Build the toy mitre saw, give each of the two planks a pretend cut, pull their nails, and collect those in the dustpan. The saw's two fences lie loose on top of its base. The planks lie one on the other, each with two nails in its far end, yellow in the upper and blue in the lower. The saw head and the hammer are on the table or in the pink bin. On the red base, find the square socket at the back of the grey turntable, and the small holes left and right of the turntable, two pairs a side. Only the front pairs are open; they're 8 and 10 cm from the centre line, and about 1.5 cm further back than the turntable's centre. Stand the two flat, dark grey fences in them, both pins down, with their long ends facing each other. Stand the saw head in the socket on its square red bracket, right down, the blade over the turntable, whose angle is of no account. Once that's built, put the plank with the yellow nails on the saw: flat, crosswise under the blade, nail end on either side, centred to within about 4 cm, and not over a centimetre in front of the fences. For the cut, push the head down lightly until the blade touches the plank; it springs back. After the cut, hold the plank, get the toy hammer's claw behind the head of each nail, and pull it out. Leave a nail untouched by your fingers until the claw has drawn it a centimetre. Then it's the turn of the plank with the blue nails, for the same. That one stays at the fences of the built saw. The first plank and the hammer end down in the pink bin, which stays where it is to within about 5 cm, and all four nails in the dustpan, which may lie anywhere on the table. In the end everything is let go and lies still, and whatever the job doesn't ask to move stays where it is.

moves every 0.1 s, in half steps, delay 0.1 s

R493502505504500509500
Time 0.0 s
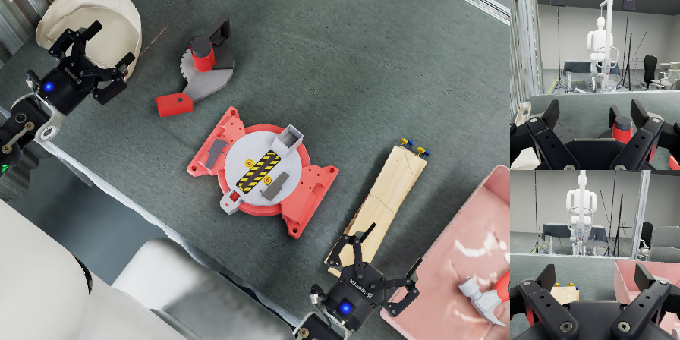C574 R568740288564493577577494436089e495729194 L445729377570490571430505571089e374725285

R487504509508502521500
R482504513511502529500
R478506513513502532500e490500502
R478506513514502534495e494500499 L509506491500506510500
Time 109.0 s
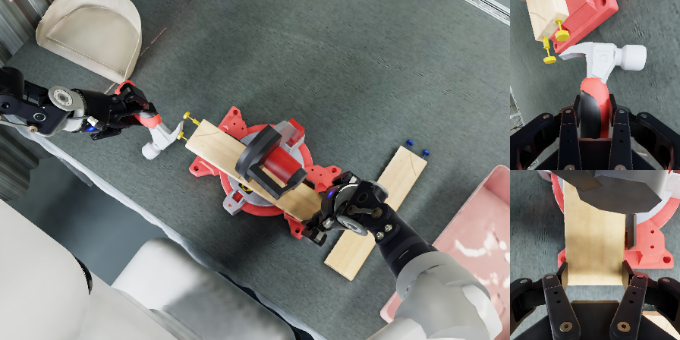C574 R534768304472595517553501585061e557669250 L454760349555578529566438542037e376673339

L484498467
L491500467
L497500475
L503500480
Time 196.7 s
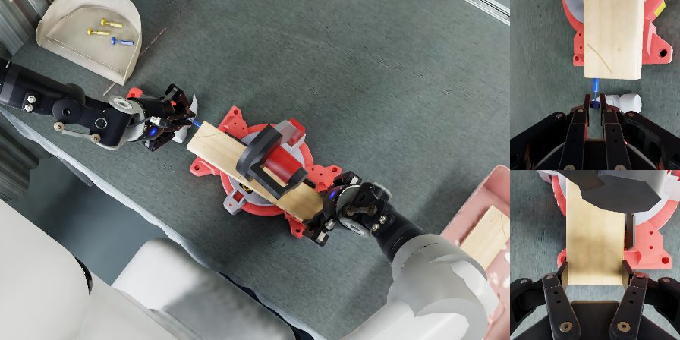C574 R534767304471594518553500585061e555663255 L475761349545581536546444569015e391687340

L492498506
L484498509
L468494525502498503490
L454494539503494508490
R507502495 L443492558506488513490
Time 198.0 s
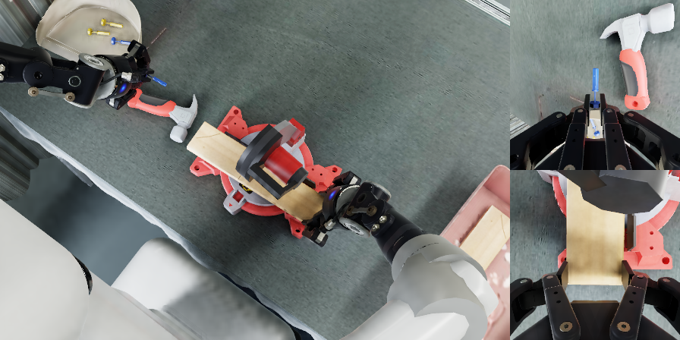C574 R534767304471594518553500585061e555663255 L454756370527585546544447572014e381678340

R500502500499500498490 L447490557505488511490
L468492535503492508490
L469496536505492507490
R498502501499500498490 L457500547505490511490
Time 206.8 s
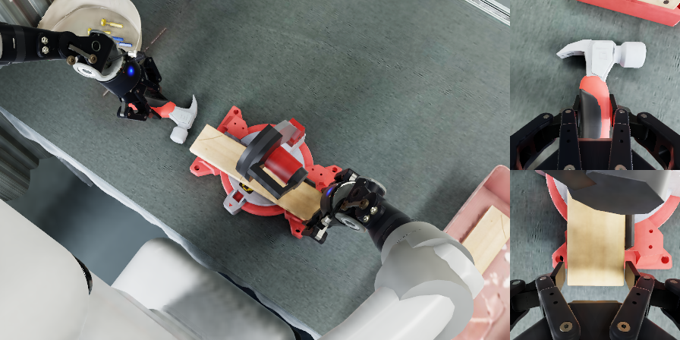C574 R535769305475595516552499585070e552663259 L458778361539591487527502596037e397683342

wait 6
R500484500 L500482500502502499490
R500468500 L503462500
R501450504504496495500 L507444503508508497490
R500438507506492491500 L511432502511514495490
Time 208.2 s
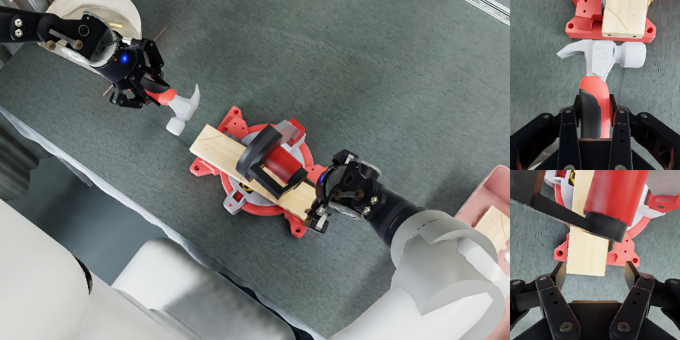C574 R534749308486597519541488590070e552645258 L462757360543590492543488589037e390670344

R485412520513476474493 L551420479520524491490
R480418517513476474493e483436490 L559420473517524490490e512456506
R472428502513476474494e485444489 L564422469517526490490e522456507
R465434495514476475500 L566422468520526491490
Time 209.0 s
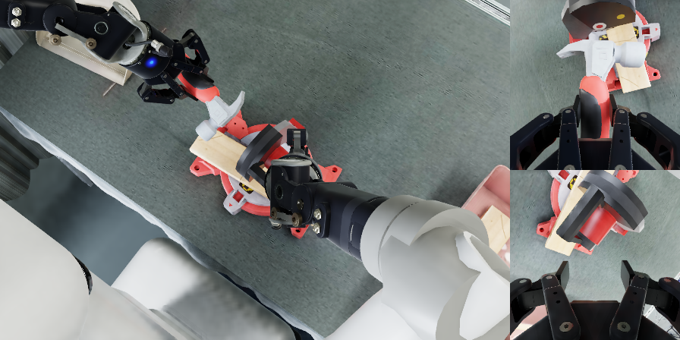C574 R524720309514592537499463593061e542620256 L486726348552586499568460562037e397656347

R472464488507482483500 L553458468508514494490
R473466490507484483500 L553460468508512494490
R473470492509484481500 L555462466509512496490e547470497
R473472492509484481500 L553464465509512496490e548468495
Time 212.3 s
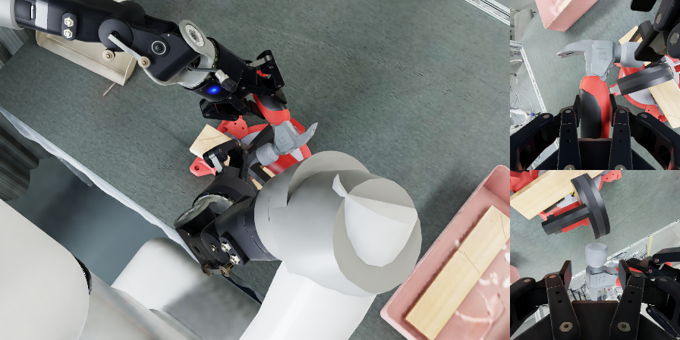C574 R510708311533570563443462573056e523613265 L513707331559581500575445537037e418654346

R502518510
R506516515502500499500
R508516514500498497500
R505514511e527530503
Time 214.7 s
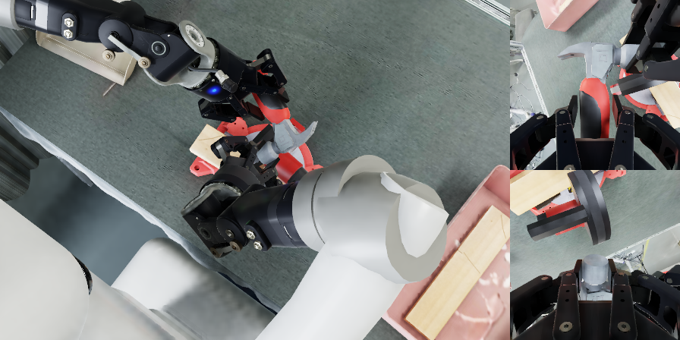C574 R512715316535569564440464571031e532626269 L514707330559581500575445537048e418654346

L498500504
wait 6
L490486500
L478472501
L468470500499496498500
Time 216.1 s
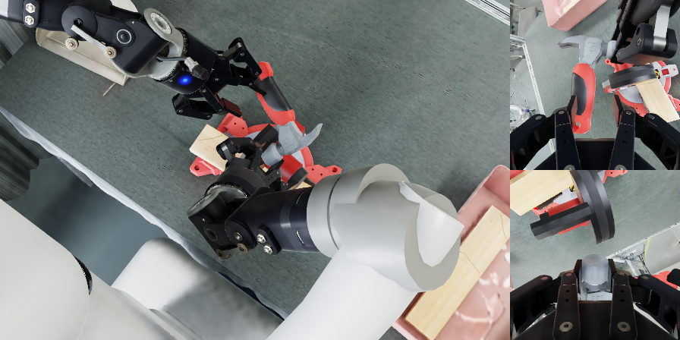C574 R515716315535569563443462573031e537629267 L504701330561579498571447547049e408648346

R556532461498518511490 L455530495480484497500
R552530463497516510490 L459530494480484497500
R551530464495516511490 L462528495482484495500
R554530462496516512490 L460528492482486495500
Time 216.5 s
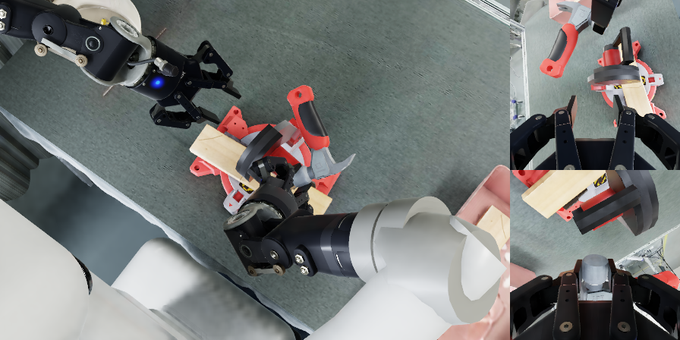C574 R527723308537573558455460579031e546633260 L495706330565576495562452562049e397653346

R556530461498516511490 L458530493480484497500
R553530458498518511490 L459530494480484497500
R552528456498518511490 L461528493480486497500
R551528454496518512490 L461528493482484498500
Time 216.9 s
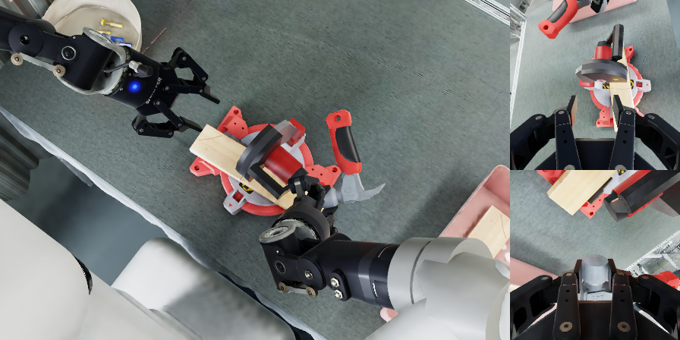C574 R538728300537576553468457585031e555636251 L487711329568573493552459575049e387658345

R549524451496518512490 L461528493483484497500
R549522448498518511490 L460528492482486495500
R548522447498518511490 L458528493480484497500
R526514467499510508490 L475518496489490498500
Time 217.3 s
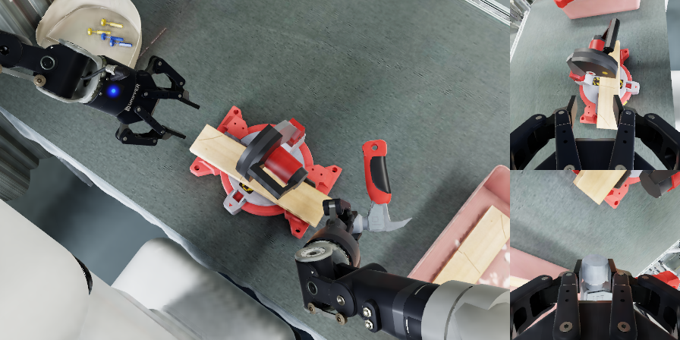C574 R548733290537580547483457588031e562639240 L480716329571570491541468585049e378661342

R527512469500510507490e521514453 L477518495489492498500
R538518456500516510490e526518436 L468522493485488496500
R547522445498520511490 L458530493482484498500
R529514468497510507490 L474520494489490498500
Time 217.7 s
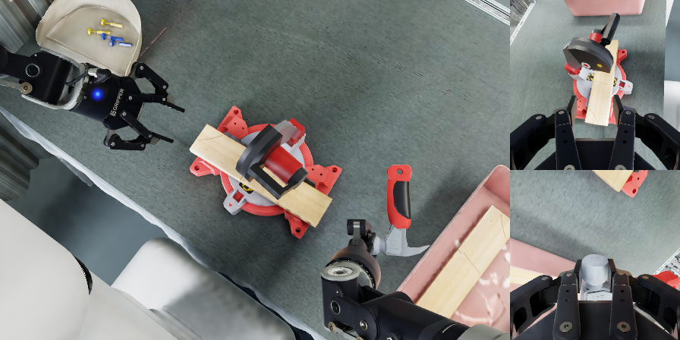C574 R555737282535583543494456590031e566641229 L474719328574567491533476591049e372662339

R531514468497510507490 L475518493489490498500
R542516458500516510490e512516433 L468522493485486496500
R549520448500520510490e512522420 L461528493480484497500
R527512469499512506490 L475518493487492499500
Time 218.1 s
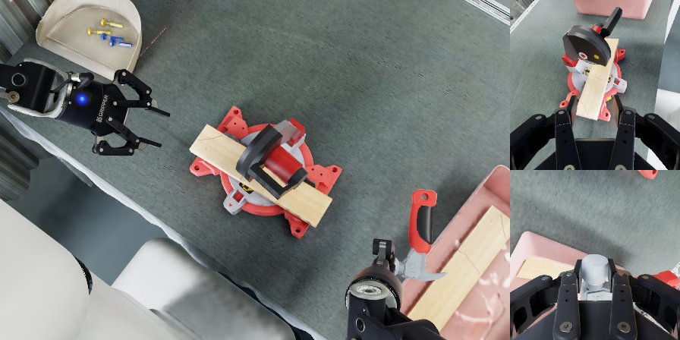C574 R563740274534586538506457590031e568643218 L468723328577564492524484596049e366664336

R532516475497510507490 L475518496489492498500
R545524471498514511490 L468520493485488496500
R555526464499518508490e501520450 L460528496483484497500
R555530471499516508490e502524462 L469522495486488498500
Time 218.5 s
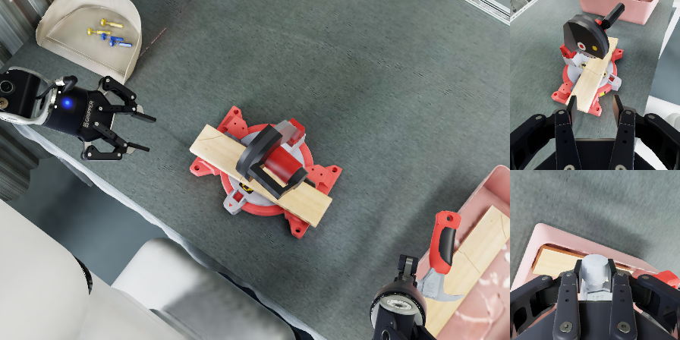C574 R571744268532588534516459590031e569646210 L462726327579560491516493599049e361664333

R557536477498516511490 L472520495487490499500
R561534482498516511490 L476518497489490498500
R560534485499514508490 L484512499493494500500
R558536486499514508490 L493506497
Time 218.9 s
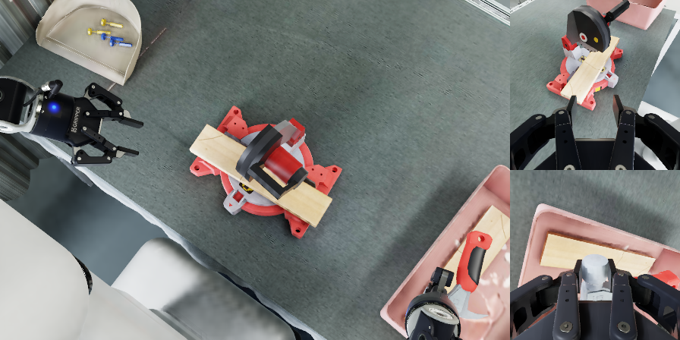C574 R583751263529591530530462587031e570650206 L457730327581558492509501600049e358664331

R558536489499514508490
R534522493498508504490
R531524493498508504490
R544534493499510508490
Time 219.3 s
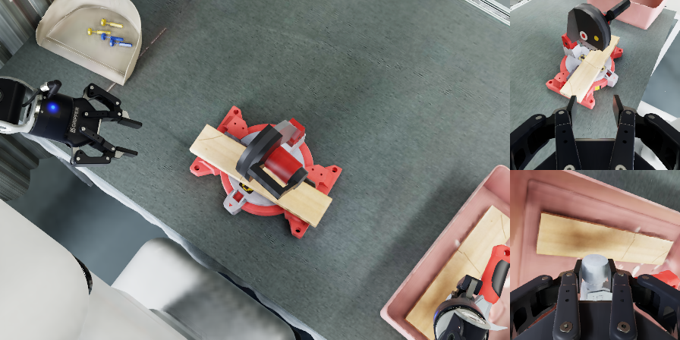C574 R594757260527593527539464585031e570653209 L457730327581558492508502600049e358664330

R547536491499510508490
R537540493499508506490
R528544495498508504490
R518536497498504504490
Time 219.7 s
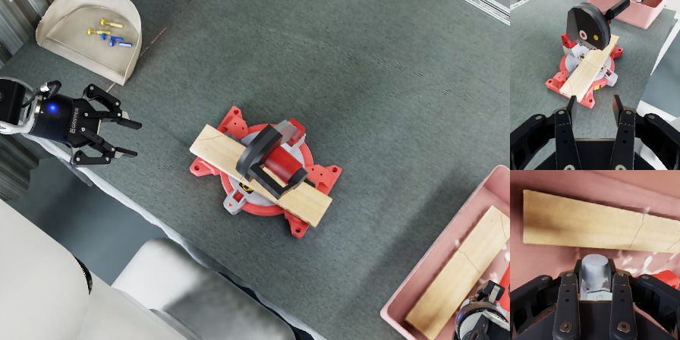C574 R603765259524594524547467582031e570659214 L457730327581559492508502600049e358664330

R507530500
R501530502
R497528502
R497522502
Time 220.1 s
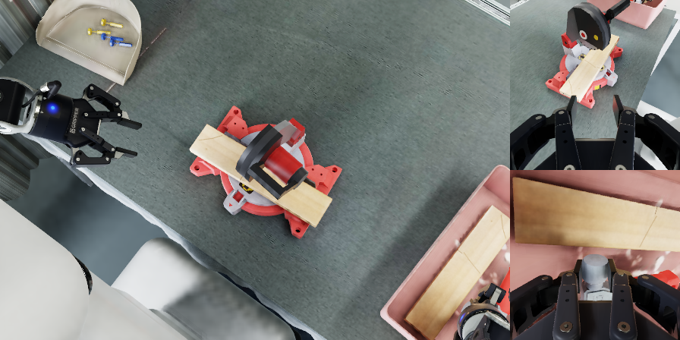C574 R605771258523595523549468581031e569664218 L457730327581559492508502600049e358664330

R498512504
R498510504
R498512504
R498514504
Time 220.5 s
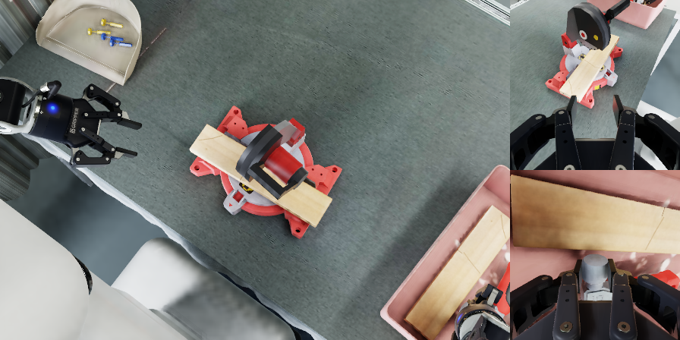C574 R605774258523595523549468581031e569667219 L457730327581559492508502600049e358664330

R498512504
R498512504
R498508504500500500518
R496504505500500500518
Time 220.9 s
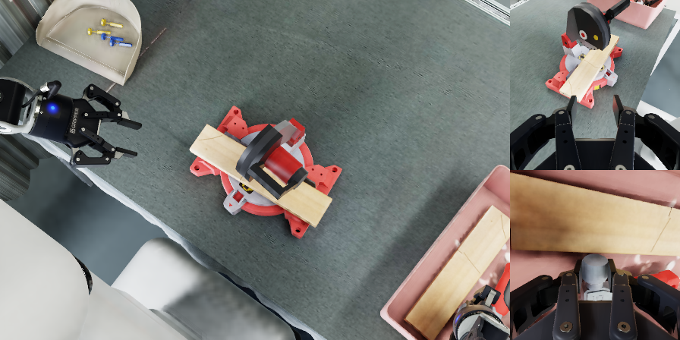C574 R605776258523595523549468581032e568668220 L457730327581559492508502600049e358664330

R498500504503500500515
R498500504
hold
hold
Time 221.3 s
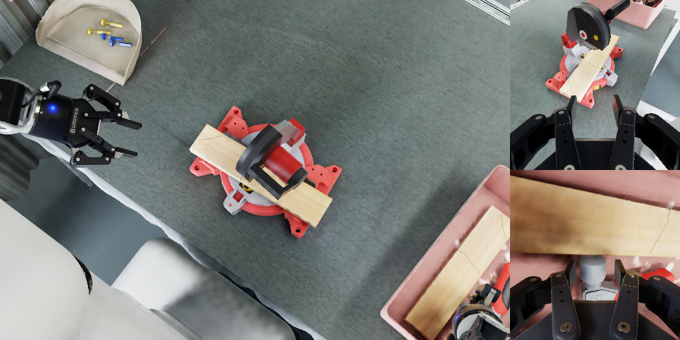C574 R605777258523594524549468581048e568668220 L457730327581559492508502600049e358664330

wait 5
R498484501
R500468500
R502448503502500496500
R498440504505500494500
R494432509510500490500
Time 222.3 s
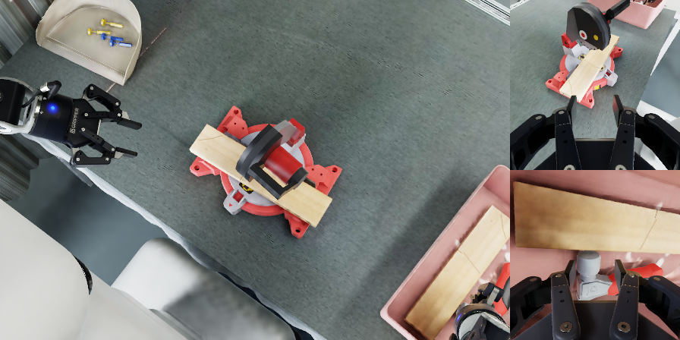C574 R604770259524594525548466581048e569663216 L457730327581559492508502600049e358664330

R492426513516502484500
R485422518521500481500
R481420518522500479500
R481424518522500479500
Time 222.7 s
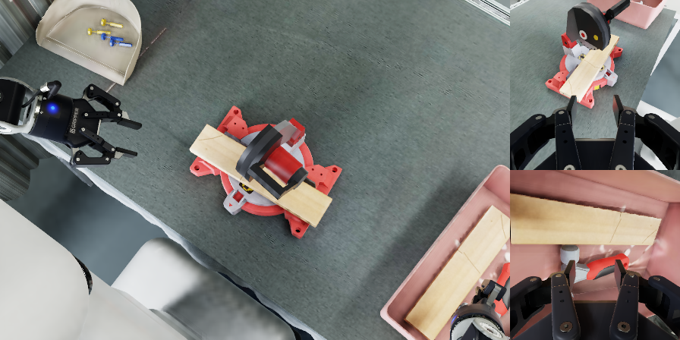C574 R601755261535587536543451576048e570654205 L457730327581559492508502600049e358664330

R481428518522500479500
R485440513518500485500
R487450509515500487500
R493472505507502493500
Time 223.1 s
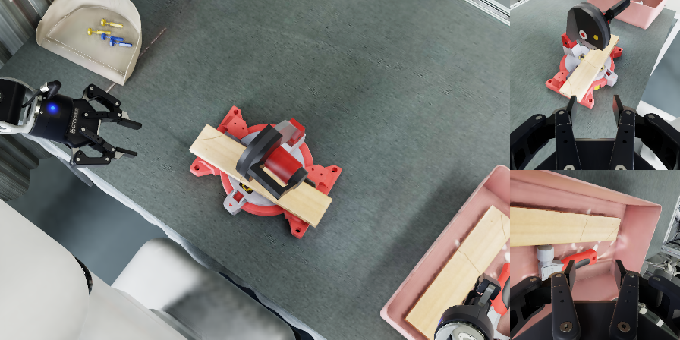C574 R598741265546575548535435568048e568651196 L457730327581559492508502600049e358664330

R498492501
hold
hold
hold
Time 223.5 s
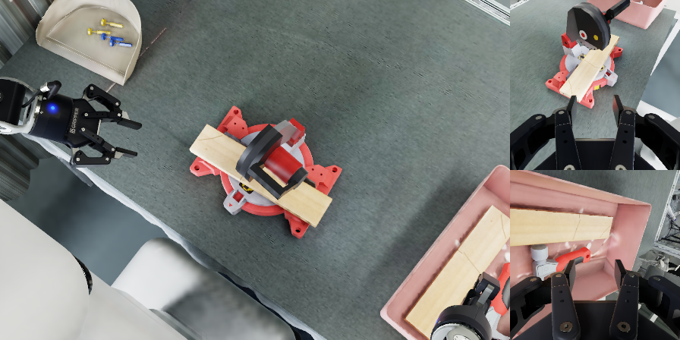C574 R597739265548573549534434566048e568651194 L457730327581559492508502600049e358664330

hold
hold
hold
hold
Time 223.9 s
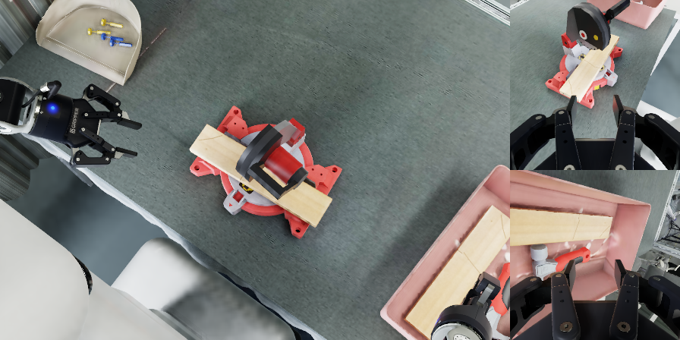C574 R597738265548573549534434566048e568651194 L457730327581559492508502600049e358664330

hold
hold
hold
hold
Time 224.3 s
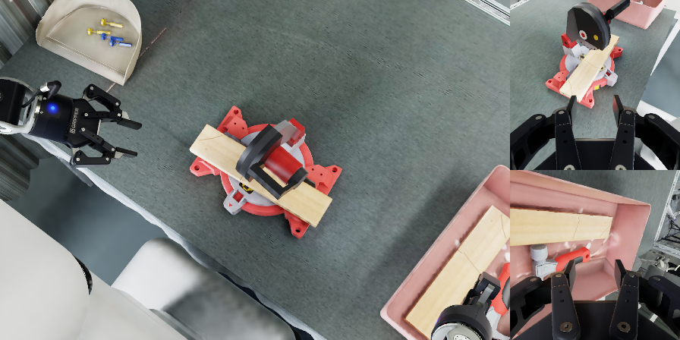C574 R597738265548573549534434566048e568651194 L457730327581559492508502600049e358664330

hold
hold
hold
hold
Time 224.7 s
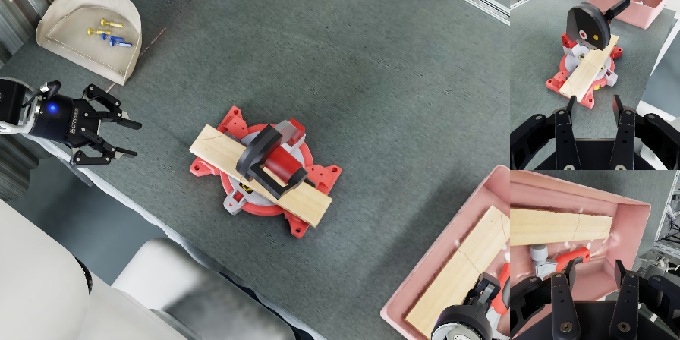C574 R597738265548573549534434566048e568651194 L457730327581559492508502600049e358664330

done
